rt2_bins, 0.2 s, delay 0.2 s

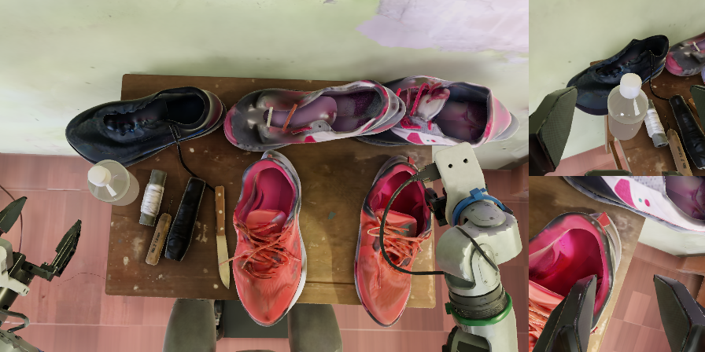R 277 -298 148, 48 -2 -88, 28 -94 18, 42. L 234 272 214, 87 -39 -29, -39 -92 7, 82. Camera 163 -8 880, 18 -2 -98, -1 -100 2

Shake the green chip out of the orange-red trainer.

0 128 127 128 128 128 128 125 128 128 128 128 128 128 0
